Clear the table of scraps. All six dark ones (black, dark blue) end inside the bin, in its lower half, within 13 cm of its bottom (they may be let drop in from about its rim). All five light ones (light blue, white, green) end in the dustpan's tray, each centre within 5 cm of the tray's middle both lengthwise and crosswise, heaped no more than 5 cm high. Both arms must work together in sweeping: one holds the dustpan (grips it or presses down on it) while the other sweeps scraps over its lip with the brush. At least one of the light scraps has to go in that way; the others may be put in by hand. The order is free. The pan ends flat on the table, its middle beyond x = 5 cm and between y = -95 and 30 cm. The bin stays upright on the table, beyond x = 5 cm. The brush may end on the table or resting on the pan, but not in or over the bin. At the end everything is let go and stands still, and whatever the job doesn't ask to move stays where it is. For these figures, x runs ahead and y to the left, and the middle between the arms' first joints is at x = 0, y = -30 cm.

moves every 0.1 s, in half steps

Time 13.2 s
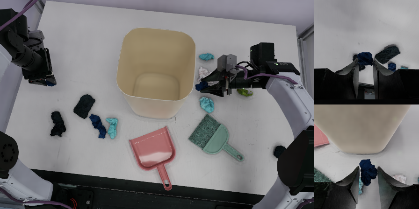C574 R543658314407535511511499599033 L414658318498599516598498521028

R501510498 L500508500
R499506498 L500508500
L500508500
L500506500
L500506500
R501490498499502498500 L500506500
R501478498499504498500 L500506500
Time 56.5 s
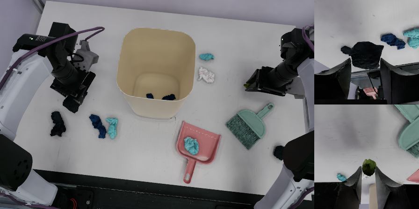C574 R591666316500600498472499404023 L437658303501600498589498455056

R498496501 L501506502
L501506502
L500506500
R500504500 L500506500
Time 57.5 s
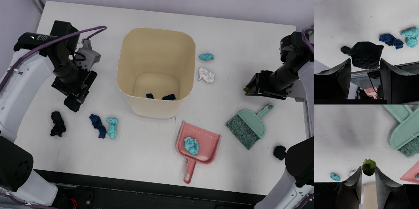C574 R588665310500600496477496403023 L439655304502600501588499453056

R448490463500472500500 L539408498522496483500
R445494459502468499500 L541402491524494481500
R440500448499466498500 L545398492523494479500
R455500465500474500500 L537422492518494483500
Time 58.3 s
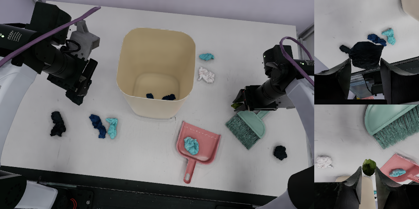C574 R574662295501600495504495400023 L449633303514597520588498452056

R454500461502472499500 L540416487521496480500
R457504456502472499500 L540416487523496479500
R447510438500468500500 L548408487525498477500
R456508454500474500500 L538424487521498480500
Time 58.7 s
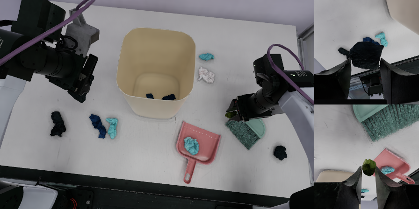C574 R568661287501600496517495402023 L454623302520593530587497451056

R455506457502474499500 L540418489523498477500
R455510457502472499500 L542418488525496477500
R448518440500468500500 L553408489526498474500
R459514455500474500500 L543424490523498477500
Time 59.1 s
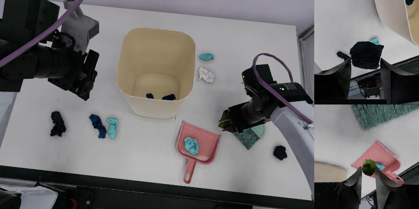C574 R561661279501600497530496405023 L459613301526588539586496450056

R460514461502474499500 L548420493525498477500
R460518461502474499500 L550422494525496477500
R452526447500468500500 L564412499530498473500
R462522459498476501500 L550426501527496476500
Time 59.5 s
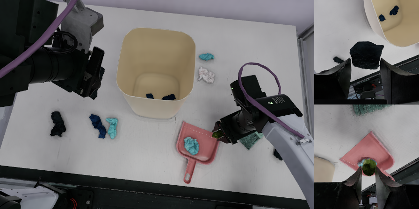C574 R556662272502600498542497409023 L467605298534583545585494448056

R466522468500478500500 L555430512529494477500
R469526469500478500500 L564430520531490477500
R463534458500474500500 L582426527534492474500
R463536458500472500500 L593440536532490474500
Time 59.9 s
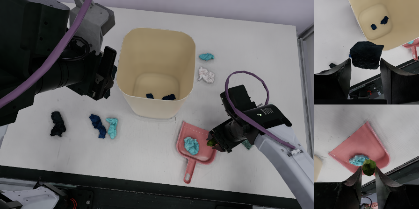C574 R551665266502600498552498414023 L476599297539576552584494446056

R466538468502474501500 L594458548529486477500
R470540475502478501500 L593474557526484480500
R474544482502482501500 L592498564523482485500
R480542487500486500500 L587516567520482488500
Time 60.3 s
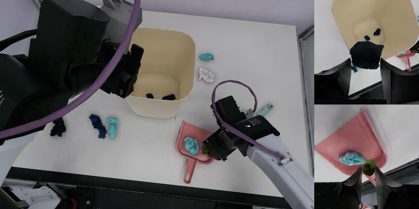C574 R548669260502600499560498420023 L489599300541571558585495447056

R484540494502490501500 L580526565518482491500
R487534497502492501500 L571542561515482496500
R489534499 L565552561514482498500
R490524501500496500514 L550544553512484499500
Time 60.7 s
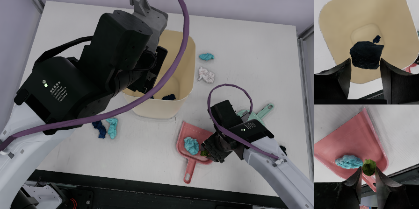C574 R548673260501600500562499422024 L498607304536570562587500450056

R490516501500496500514 L538530548512486497500
R489514499498496499512 L523510539512488492530
R491514496 L517496533512490490530
R493504498 L509482518511490487490
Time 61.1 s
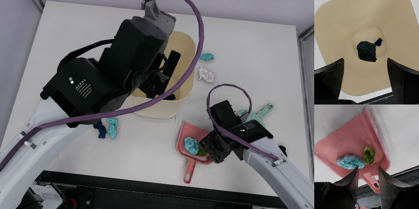C574 R547673260501600501563500422036 L501611307533570564588503452081

R496494499 L504468507510490485490
R513474501495496495500 L486446481509484479490
R529454507495494491500 L469422457510480475490
R547448512494488487500 L449416437505476472490
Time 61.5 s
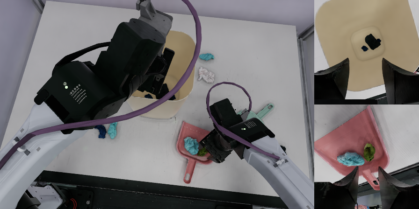C574 R548669261502600500565499424036 L499607304533568566590499456059

R564454515493486483500 L435422429501474473490
R574464513490484480500 L426444429496474476492
R560476506491484482500 L444476449491478484490
R548484516491482484540 L446506455485476490494
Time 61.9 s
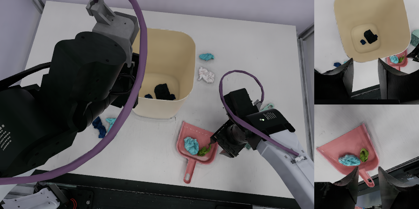C574 R556663264507600501568496427041 L490597293534564569593490464047

R539490529492480486540 L442522456481474491500
R537490542492478488540 L432530448477472492500
R529496538493482490517 L440518456483476490500
R525498547495482491513 L440520463485474490500
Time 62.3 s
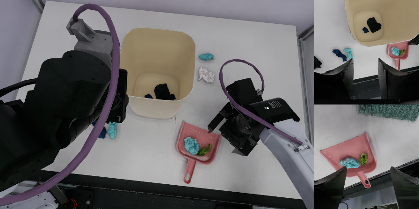C574 R560661269510599501574493433089 L482600285529571564595486473047

R519498559498480494500 L440536469481470491500
R513498577503476495500 L435558468476468494500
R508502589505476496500 L439570473472466495500
R507506592505474496500 L444576478472466495500
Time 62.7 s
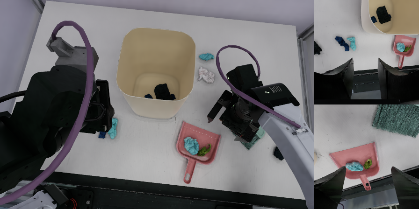C574 R560659279510599505581495441091 L473608280520578559598485487047

R505508592505476496500 L452576482474466495500
R507512593505476496500 L457580489474466495500
R510516595505474496500 L463582494474466495500
R513520592507476496500 L466580497476466496500
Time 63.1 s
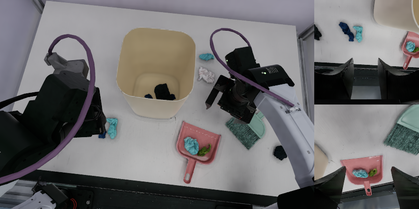C574 R560659293509599510587497451091 L466621278510587549599487503047

R516524595507474496500 L470582504478466496500
R519528597507472496500 L473584507478464496500
R517526599510472497500 L477578515481466493500
R511528599512472497500 L481582522483464492500
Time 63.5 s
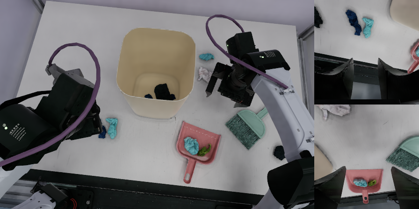C574 R562661305509598515592498462091 L460633276502593537598491518047

R502526597513470496500 L485588527482464495500
R495522595513470496500 L487590528482464495500
R486520591515472496500 L487592528482464495500
R475520584515472496500 L485592527484462494500
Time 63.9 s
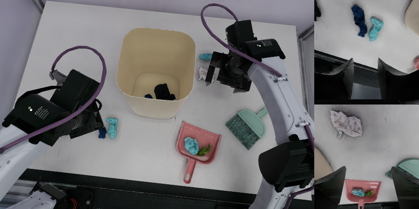C574 R562662318508597523596498474091 L457646278496596526594495533047

R470520573515474496500 L484588525486464496500
R470520558512480497500 L490570524490470494500
R470524550512484497500 L493560521495476495500
R473526545510486499500 L495550518496478495500
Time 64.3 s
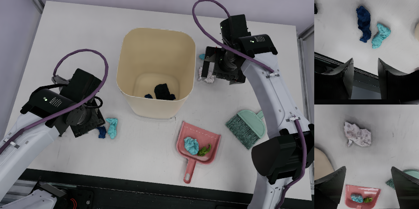C574 R559663324506596528598499483091 L455656279493598519590498543047

R476528542510488499500 L492550517496480495500
R476526542510490499500 L491548513495480497500
R476526540508492500500 L491542513497482497500
R477524537508492500500 L493536510497484497500
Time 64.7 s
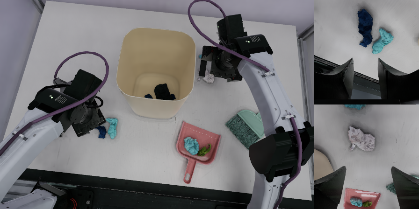C574 R557664326506595530599499486091 L454661280492598516588499548047

R480522533508494500500 L494528510499486496500
R485524527506496500500 L494528508499488496500
R484526525506496500500 L493530506498488499500
R486530523 L493532506498488499500
